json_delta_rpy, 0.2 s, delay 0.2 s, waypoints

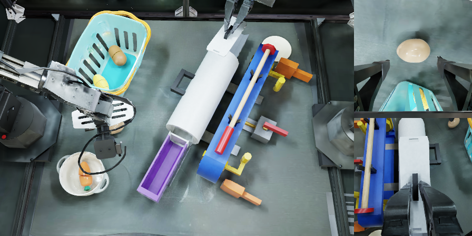R 215 -108 218, -66 33 -67, 46 89 -1, 9. L 14 209 64, 14 3 -99, -22 98 0, 69. Camera -280 9 855, 36 2 -93, 2 -100 -1

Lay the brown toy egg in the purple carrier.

{"right": {"position": {"x": -0.8, "y": 0.1, "z": -0.2}, "rotation": {"roll": 0.1, "pitch": 0.1, "yaw": 0.0}, "grip": 0.00}, "left": {"position": {"x": -0.4, "y": 1.7, "z": -5.4}, "rotation": {"roll": -0.4, "pitch": 0.1, "yaw": 0.6}, "grip": 1.00}}
